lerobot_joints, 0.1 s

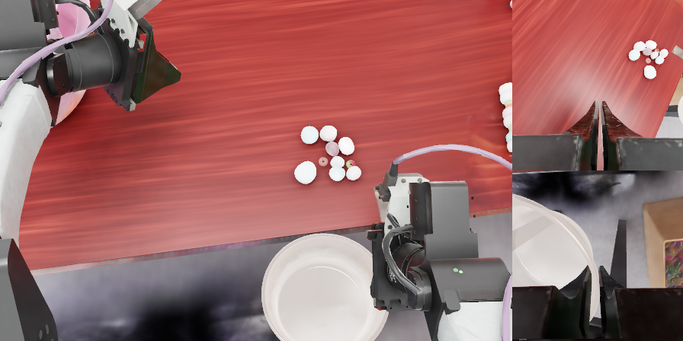R joints 2 53 25 -41 -11 0, 154 -152 30, 34 21 -92, 10 -98 -18, 8. L joints 6 93 69 -28 52 32, 388 109 171, 46 -75 -48, -77 -60 20, 2. Camera -8 -8 860, 36 2 -93, 1 -100 -2
{"right_j1.pos": 2.1, "right_j2.pos": 52.8, "right_j3.pos": 24.6, "right_j4.pos": -41.4, "right_j5.pos": -11.0, "right_j6.pos": 0.2, "right_grip.pos": 9, "left_j1.pos": 6.3, "left_j2.pos": 93.1, "left_j3.pos": 69.3, "left_j4.pos": -28.3, "left_j5.pos": 52.5, "left_j6.pos": 32.1, "left_grip.pos": 3}

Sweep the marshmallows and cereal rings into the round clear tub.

{"right_j1.pos": 0.2, "right_j2.pos": 59.1, "right_j3.pos": 19.4, "right_j4.pos": -29.5, "right_j5.pos": -13.4, "right_j6.pos": -2.1, "right_grip.pos": 0, "left_j1.pos": 4.5, "left_j2.pos": 96.5, "left_j3.pos": 67.3, "left_j4.pos": -18.9, "left_j5.pos": 59.8, "left_j6.pos": 34.5, "left_grip.pos": 0}
